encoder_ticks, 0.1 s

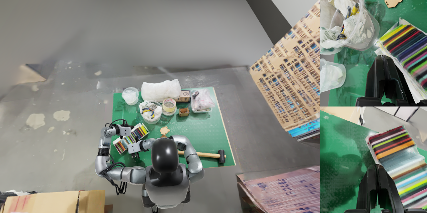R joints -87 -2 59 -7 40 53 14, 171 218 39, -1 83 -56, 94 20 29, 0. L joints -30 81 -2 4 -30 -16 -71, 296 191 88, 39 -72 -57, -81 3 -58, 0. Camera -127 39 1052, 51 -2 -86, -4 -100 0
1059,2021,2721,1967,2503,2651,2208,0,1705,2970,2023,2099,1704,1867,1236,0

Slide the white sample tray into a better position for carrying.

1061,2020,2717,1952,2509,2665,2196,0,1720,2970,2039,2105,1697,1858,1238,13
